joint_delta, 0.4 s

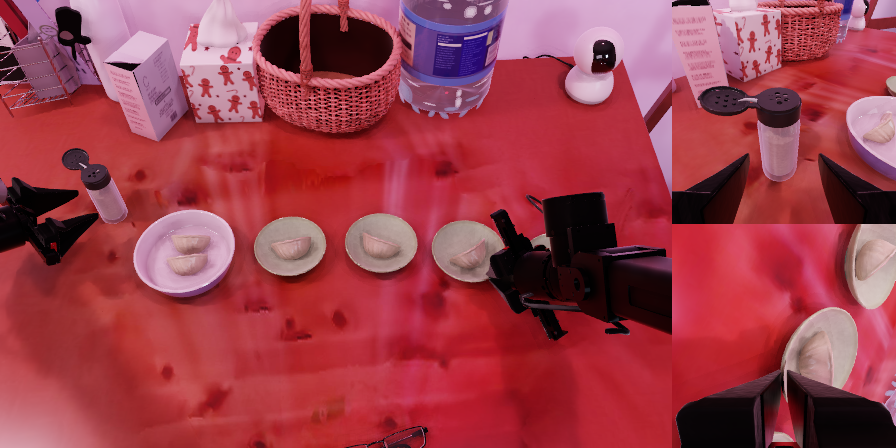R joints 9 114 64 -5 -15 70, 451 -176 22, 50 36 -79, 64 46 62, 5. L joints 26 133 84 1 63 44, 520 398 55, 68 -65 -34, -69 -72 1, 57. Camera 8 -18 708, 60 6 -79, 6 -100 -3

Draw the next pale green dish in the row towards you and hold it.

R502484475510504506495 L488513514516492483502
